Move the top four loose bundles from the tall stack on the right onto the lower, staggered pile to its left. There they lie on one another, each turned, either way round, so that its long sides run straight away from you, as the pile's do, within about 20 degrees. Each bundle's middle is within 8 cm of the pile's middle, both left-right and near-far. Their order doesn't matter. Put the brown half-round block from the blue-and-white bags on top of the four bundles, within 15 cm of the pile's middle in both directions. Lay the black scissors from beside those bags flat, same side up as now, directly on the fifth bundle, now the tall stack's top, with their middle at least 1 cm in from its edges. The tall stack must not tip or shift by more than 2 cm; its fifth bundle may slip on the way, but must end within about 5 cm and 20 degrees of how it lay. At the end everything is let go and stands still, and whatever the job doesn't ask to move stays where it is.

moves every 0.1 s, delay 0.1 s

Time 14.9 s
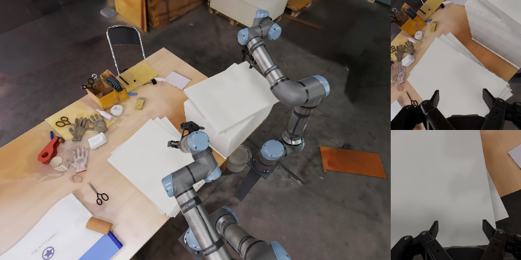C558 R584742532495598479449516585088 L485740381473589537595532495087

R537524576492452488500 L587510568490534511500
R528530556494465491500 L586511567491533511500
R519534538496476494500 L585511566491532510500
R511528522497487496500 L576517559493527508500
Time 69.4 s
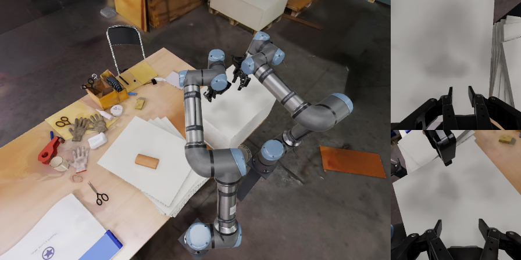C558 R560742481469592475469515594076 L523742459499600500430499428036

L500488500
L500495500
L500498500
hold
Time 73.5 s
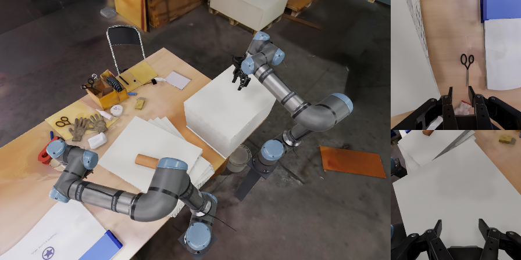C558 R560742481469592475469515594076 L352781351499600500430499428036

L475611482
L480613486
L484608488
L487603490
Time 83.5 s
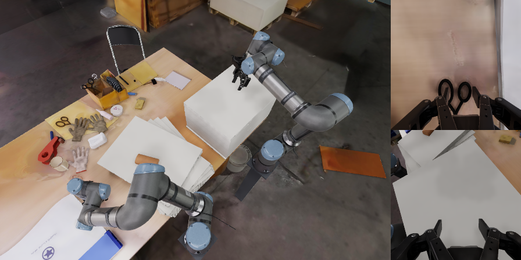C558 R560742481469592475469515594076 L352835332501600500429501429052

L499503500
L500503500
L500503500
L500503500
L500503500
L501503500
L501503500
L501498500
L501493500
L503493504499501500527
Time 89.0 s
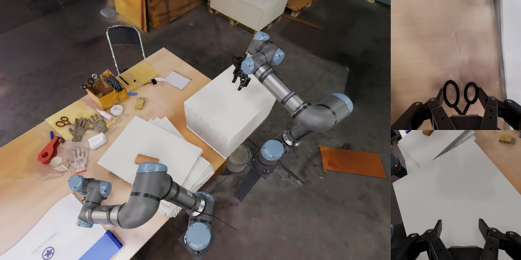C558 R560742481469592475469515594076 L354832335501600500426500433072

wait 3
L500498500
L500496500
L500488500
L500481500
L500471500
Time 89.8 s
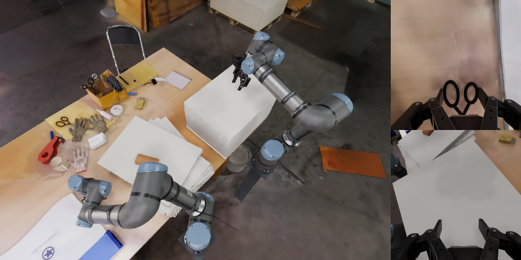C558 R560742481469592475469515594076 L353831335501600500426500433071

L501462500
L501451500
L501442500
L501433500
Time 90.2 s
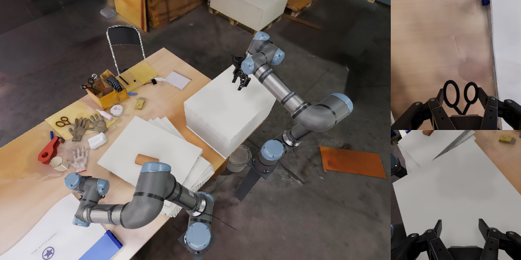C558 R560742481469592475469515594076 L353821335501600500426500433071

L501426500
L501421500
L501418500
L505416502
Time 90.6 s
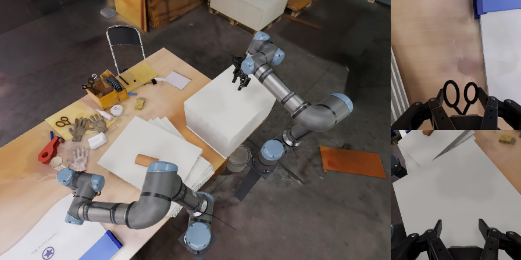C558 R560742481469592475469515594076 L353803335501600500426500433071

L508415505
L518417511
L527419517
L542427526
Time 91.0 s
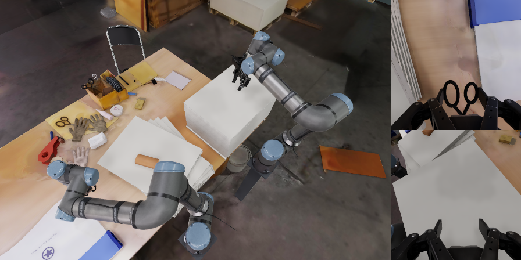C558 R560742481469592475469515594076 L356783336501600500426500433071

L554435534
L567449542
L576461548
L583472552
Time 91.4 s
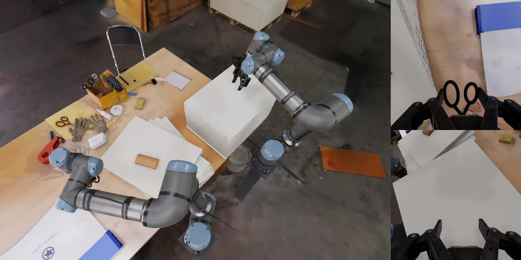C558 R560742481469592475469515594076 L368768345500600500426500433071

L588481555
L591485556
L592487557
L592489557
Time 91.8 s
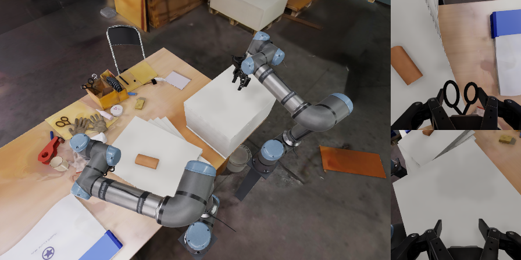C558 R560742481469592475469515594076 L389763358500600500426500433071

L592489557
L592490557
L593490557
L593490557
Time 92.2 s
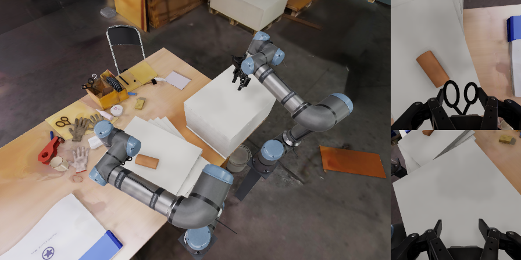C558 R560742481469592475469515594076 L411760372500600500426500433071

L593489556
L593489556
L593489556
L592489557
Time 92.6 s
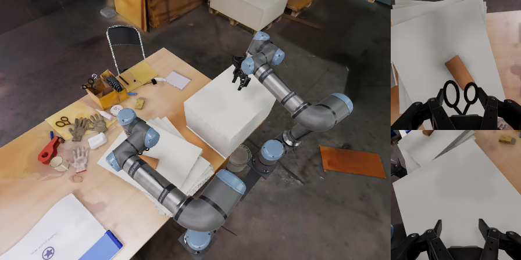C558 R560742481469592475469515594076 L433758385501600500426500433071

L592488557
L592488557
L592490557
L592490557
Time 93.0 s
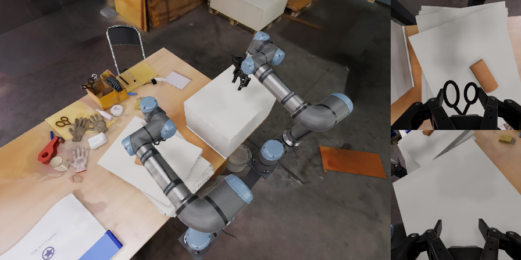C558 R560742481469592475469515594076 L455755399500600500426500433071

L592490557
L591490557
L591491557
L589493556
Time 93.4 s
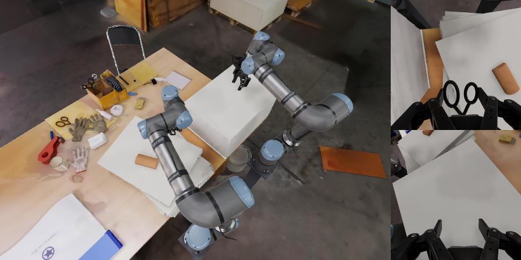C558 R560742481469592475469515594076 L476752412500600500426500433071

L588495556
L586497555
L584500555
L582503554
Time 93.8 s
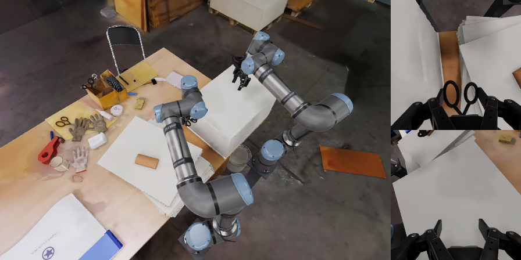C558 R560742481469592475469515594076 L497750426500600500426500433071

L580505554
L576507552
L573508550
L566512545
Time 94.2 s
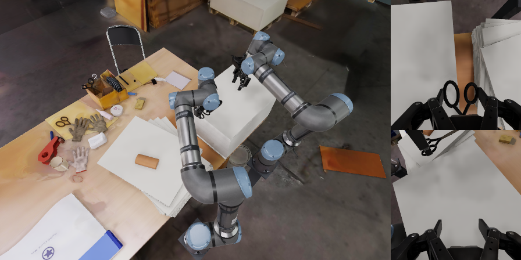C558 R560742481469592475469515594076 L515751438500600500426500433071

L560514541
L545521531
L533527522
L520529513
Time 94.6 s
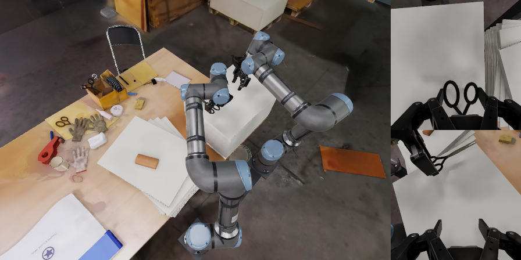C558 R560742481469592475469515594076 L528755447500600500426500433071

L512528507
L506526503
L503523501
L502517500
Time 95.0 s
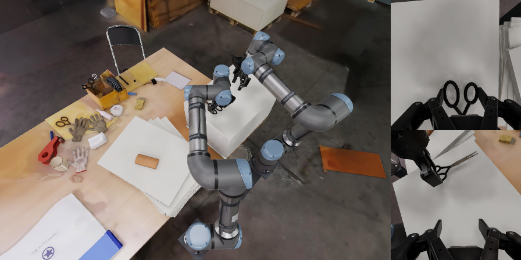C558 R560742481469592475469515594076 L531760449500600500426500433071

L502512500
L501508500
L501506500
L501505499
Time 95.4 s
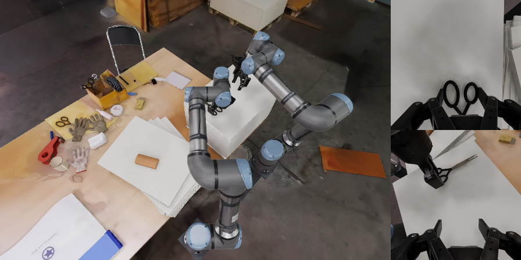C558 R560742481469592475469515594076 L531762449500600500426500433071

L501504499
L501503499
L501502500
hold
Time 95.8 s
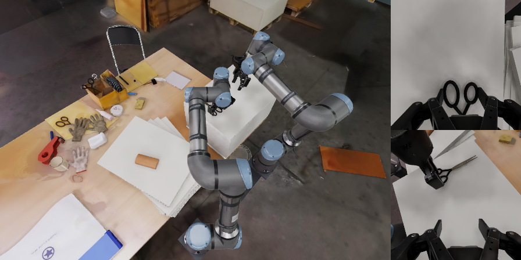C558 R560742481469592475469515594076 L531763449501600500426500433071

hold
hold
hold
hold
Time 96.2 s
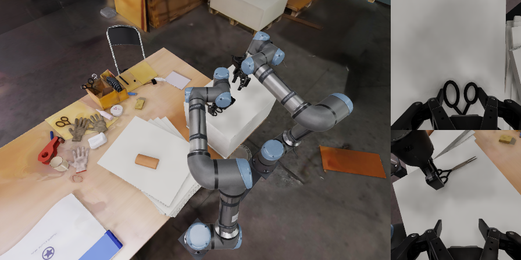C558 R560742481469592475469515594076 L531764449501600499426500433071

hold
L500499500500500500516
L499500500500500500516
L500501500500500500516
L500501500500500500516
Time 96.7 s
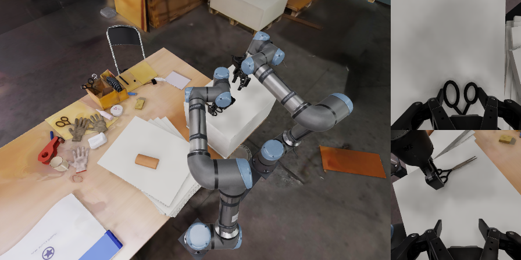C558 R560742481469592475469515594076 L531763449501600499426500433071

L500496500500500500516
L500491500
L500477500
L500464500
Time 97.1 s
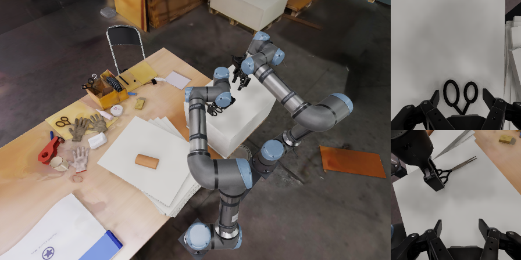C558 R560742481469592475469515594076 L531762449501600499426500433087

L500450500
L500441500
L500443499
L500449499
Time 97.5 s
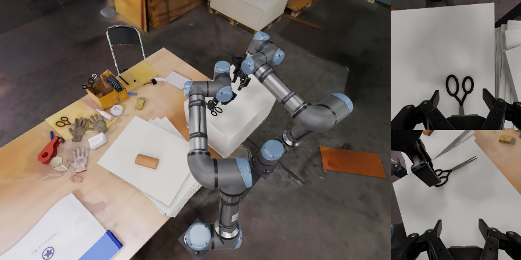C558 R560742481469592475469515594076 L531750449501600500426500433087

L500464499
L500478499
L500488499
L500495500
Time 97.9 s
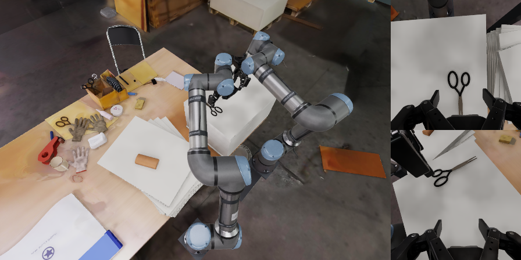C558 R560742481469592475469515594076 L531742449501600500426500433087

L500498500
hold
hold
hold
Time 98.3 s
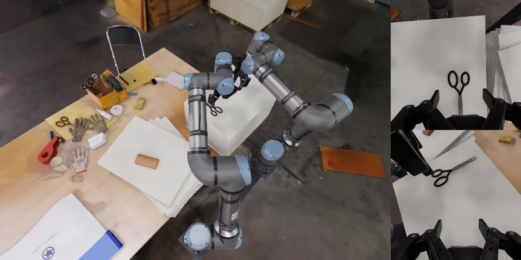C558 R560742481469592475469515594076 L531741449501600499426500433087

hold
hold
hold
hold
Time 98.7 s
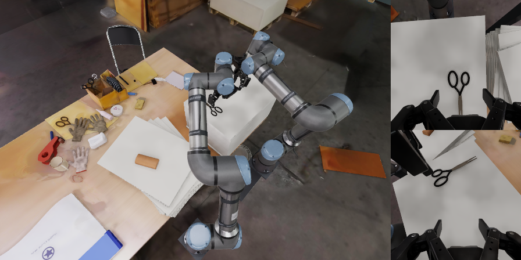C558 R560742481469592475469515594076 L531741449501600499426500433087

hold
hold
hold
hold
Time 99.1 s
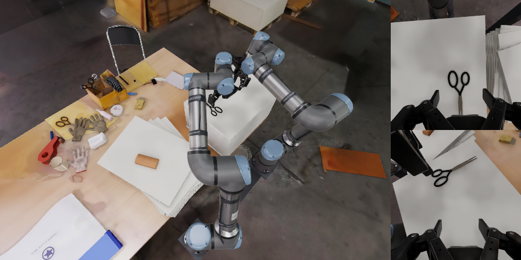C558 R560742481469592475469515594076 L531741449501600499426500433087

hold
hold
hold
hold
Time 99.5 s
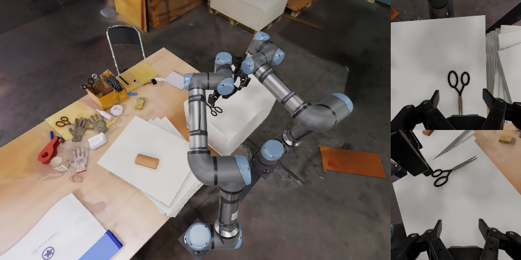C558 R560742481469592475469515594076 L531741449501600499426500433087

done
